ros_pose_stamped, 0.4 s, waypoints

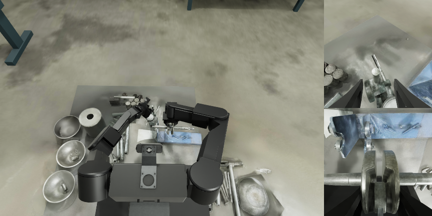R 439 -99 295, -17 0 -99, -5 -100 1, 42. L 595 40 248, 59 -56 -58, -68 -73 0, 45. Camera -165 -41 1421, 55 0 -84, 1 -100 1
right_pose: {position: {x: 0.4388, y: -0.0992, z: 0.2948}, orientation: {x: 0.996, y: -0.025, z: -0.086, w: 0.003}}
right_gripper: {position: 0.0420}
left_pose: {position: {x: 0.5945, y: 0.0401, z: 0.2476}, orientation: {x: 0.827, y: -0.326, z: 0.426, w: 0.170}}
left_gripper: {position: 0.0446}

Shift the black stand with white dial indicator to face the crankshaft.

right_pose: {position: {x: 0.4363, y: -0.1006, z: 0.2962}, orientation: {x: 0.996, y: -0.024, z: -0.087, w: 0.001}}
right_gripper: {position: 0.0000}
left_pose: {position: {x: 0.6170, y: 0.0249, z: 0.2279}, orientation: {x: 0.828, y: -0.328, z: 0.422, w: 0.166}}
left_gripper: {position: 0.0454}
